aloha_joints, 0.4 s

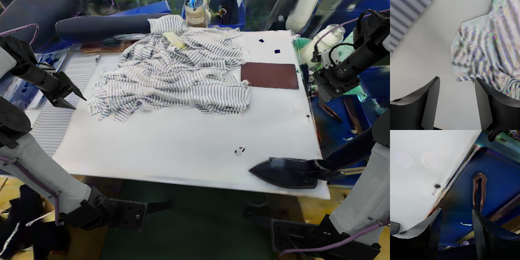R joints -11 137 127 -75 -4 -41, 446 -396 76, 9 6 -99, 50 -87 -1, 42. L joints 36 127 110 -61 3 -14, 375 548 76, 19 8 -98, 75 -66 10, 50. Camera 72 2 566, 40 11 -91, 11 -99 -7
[0.620, 2.223, 1.922, -1.061, 0.050, -0.243, 0.57, -0.191, 2.395, 2.217, -1.318, -0.077, -0.709, 0.49]

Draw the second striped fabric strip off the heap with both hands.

[0.620, 2.223, 1.922, -1.061, 0.050, -0.243, 0.58, -0.095, 2.342, 2.144, -1.217, -0.146, -0.403, 0.49]
